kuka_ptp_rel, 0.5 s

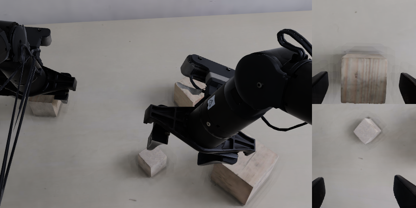R joints 35 95 -68 20 50 34, 277 -35 162, 13 41 -90, -12 -90 -42, 79. L joints -10 126 -92 1 46 -2, 476 218 50, 26 -4 -96, -15 -99 0, 84. Camera -18 12 686, 59 -3 -81, -5 -100 0

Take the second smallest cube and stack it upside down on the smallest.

R: PTP_REL {A1 -0.93, A2 -1.00, A3 0.15, A4 2.08, A5 1.11, A6 1.66}
R: GRIP(79.1)
L: PTP_REL {A1 -0.02, A2 1.55, A3 -0.13, A4 0.02, A5 -1.40, A6 -0.04}
L: GRIP(84.7)
